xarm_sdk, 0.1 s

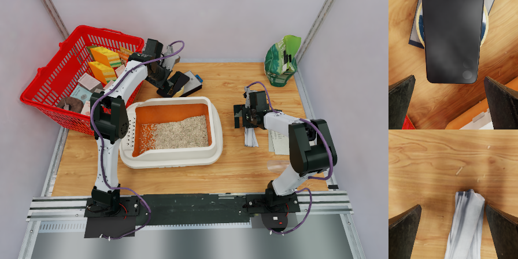R 355 -244 22, 57 8 -82, 9 -100 -4, 88. L 495 123 110, 40 -32 -86, -63 -78 -1, 88. Camera -182 22 934, 48 -3 -87, -3 -100 2
right.set_servo_cartesian([354.6, -243.9, 21.7, -177.5, -35.2, 3.7])
right.set_gripper_position(847)
left.set_servo_cartesian([495.3, 123.2, 110.3, -179.7, -31.2, -39.3])
left.set_gripper_position(846)

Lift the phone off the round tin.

right.set_servo_cartesian([353.6, -247.8, 31.1, -177.5, -35.2, 3.7])
right.set_gripper_position(850)
left.set_servo_cartesian([498.6, 117.7, 94.3, -179.9, -30.3, -38.8])
